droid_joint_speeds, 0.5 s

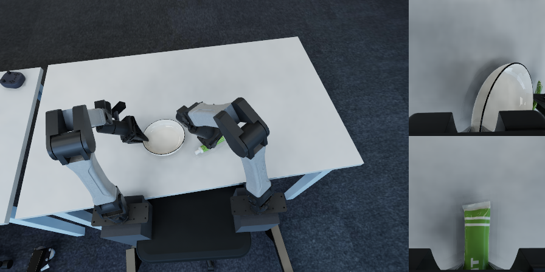R joints 38 113 68 -54 31 97, 270 -100 25, 21 -49 -84, -84 -53 10, 30. L joints 10 109 55 -27 43 -4, 300 180 35, 22 -66 -72, 8 -73 68, 12. Camera -176 -42 916, 48 -3 -88, -7 -100 0

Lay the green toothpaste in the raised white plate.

[0.00, -0.23, 0.41, -0.56, 0.00, 0.00, 0.72, -0.04, -0.20, 0.28, -0.47, -0.08, 0.00, 1.00]
